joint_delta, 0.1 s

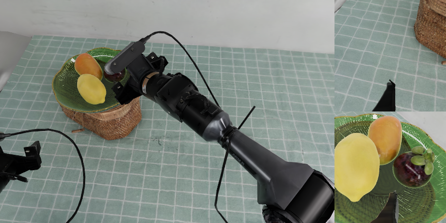R joints 49 116 -112 -15 32 2, 415 138 261, 65 56 -52, 73 -64 23, 79. L joints 40 38 -27 -39 37 47, 222 374 193, 79 20 -57, 24 -97 0, 80. Camera -14 3 739, 56 6 -82, 10 -99 0

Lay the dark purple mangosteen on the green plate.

R503408652469445532506 L500500500500500500501
